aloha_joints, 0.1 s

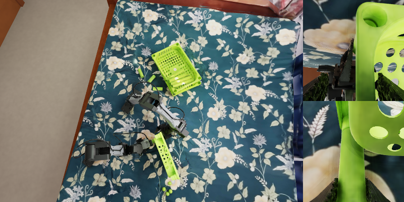R joints 38 108 31 40 -15 -11, 295 48 14, 46 66 -59, 82 -57 1, 29. L joints -3 123 90 -79 39 -56, 316 113 80, -33 -61 -72, 87 -49 1, 55. Camera 334 4 1265, -16 24 -96, 84 55 0
[-0.044, 2.144, 1.563, -1.379, 0.674, -0.970, 0.59, 0.657, 1.885, 0.540, 0.690, -0.253, -0.189, 0.30]

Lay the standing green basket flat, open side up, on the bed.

[-0.053, 2.171, 1.562, -1.374, 0.683, -0.975, 0.59, 0.662, 1.842, 0.512, 0.643, -0.264, -0.197, 0.00]
